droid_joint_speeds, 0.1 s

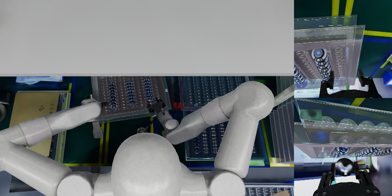R joints 101 20 -142 -122 -64 30 52, 405 -21 119, 71 31 -63, -40 92 0, 40. L joints -103 63 126 -121 40 -10 -57, 395 255 125, 40 5 -91, -13 99 0, 52. Camera 36 4 1222, 33 0 -94, -1 -100 -1

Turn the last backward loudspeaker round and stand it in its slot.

[-0.28, -0.27, 0.20, 0.16, 0.14, 0.31, 0.53, 0.66, 0.00, 0.00, 0.00, 0.00, 0.00, 0.00, 0.00, 0.26]
